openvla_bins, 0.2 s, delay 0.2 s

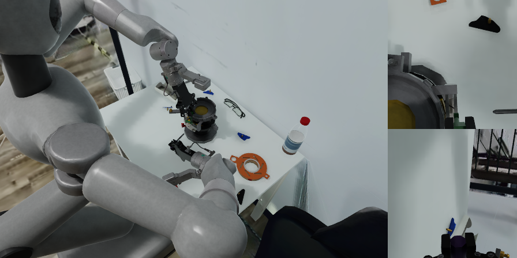R -81 69 928, -67 -27 70, -30 -75 -58, 14. L -11 -65 930, 36 76 53, -58 63 -51, 11. Camera 878, 0 -63 -78

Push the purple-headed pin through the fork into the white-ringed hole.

128 128 128 128 128 128 0 128 128 128 128 128 128 0
